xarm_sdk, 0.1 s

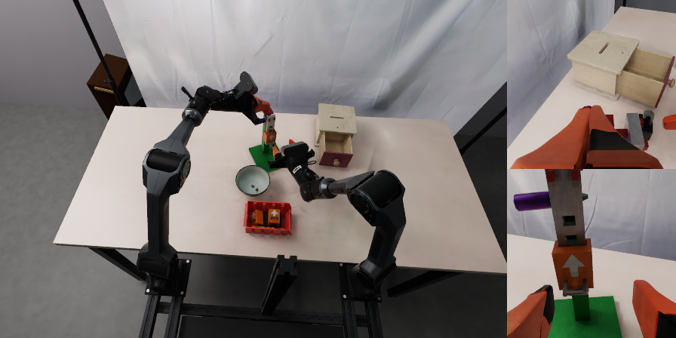R 414 -57 160, 91 35 -23, 35 -94 -2, 61. L 505 12 264, 36 -83 -42, -92 -39 -1, 0. Camera -193 48 943, 54 0 -84, 2 -100 2
right.set_servo_cartesian([414.4, -57.5, 159.7, -176.2, -76.5, 17.0])
right.set_gripper_position(519)
left.set_servo_cartesian([504.9, 12.1, 263.8, -178.9, -64.8, -68.0])
left.set_gripper_position(0)

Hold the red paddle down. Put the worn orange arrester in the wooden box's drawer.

right.set_servo_cartesian([416.0, -46.1, 154.8, -178.1, -75.7, 20.1])
right.set_gripper_position(531)
left.set_servo_cartesian([505.2, 10.9, 261.0, -178.5, -65.0, -68.2])
